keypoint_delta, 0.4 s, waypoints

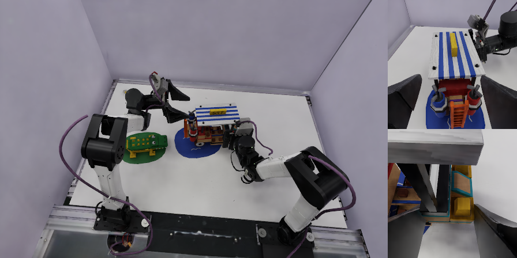R 197 792 509, -11 27 96, 99 1 11, 63. L -11 635 538, 100 -8 2, 2 0 -100, 89. Camera 882, 2 83 56, 100 -3 0

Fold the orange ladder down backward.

R528501510528501501447499497 L500500500500500495499500504
